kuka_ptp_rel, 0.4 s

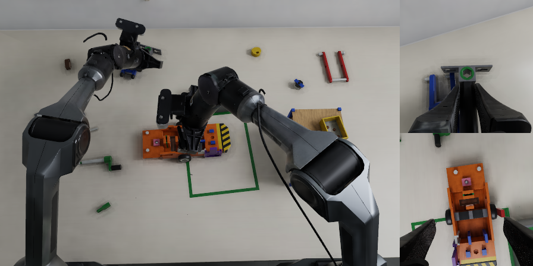R joints 37 124 -98 18 59 -58, 343 35 100, 1 34 -94, 100 -4 -1, 96. L joints -10 147 -114 -18 28 23, 611 153 41, 59 -24 -77, -36 -93 2, 21. Camera 3 3 850, 41 -1 -91, -2 -100 0

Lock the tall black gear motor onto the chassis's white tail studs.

R: PTP_REL {A1 2.03, A2 5.94, A3 -7.17, A4 -2.09, A5 2.49, A6 -0.56}
R: GRIP(96.4)
L: PTP_REL {A1 0.00, A2 -0.20, A3 -0.12, A4 -0.26, A5 -0.39, A6 0.15}
L: GRIP(0.0)
